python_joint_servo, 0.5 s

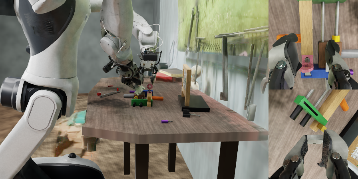R joints 35 -57 -67 -129 -61 9 21, 322 -87 110, 33 49 -81, 68 47 56, 23. L joints -11 -63 35 -86 25 -35 -15, 399 39 97, -9 -50 -86, -98 18 0, 38. Camera 214 -1083 336, 10 97 -24, 99 -11 0
right.servo_j([0.610, -0.997, -1.165, -2.258, -1.072, 0.160, 0.360])
right.gripper.move(0.023)
left.servo_j([-0.188, -1.099, 0.609, -1.495, 0.435, -0.615, -0.254])
left.gripper.move(0.038)

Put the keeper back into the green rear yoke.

right.servo_j([0.385, -0.766, -1.058, -2.081, -0.726, 0.101, -0.077])
right.gripper.move(0.000)
left.gripper.move(0.039)
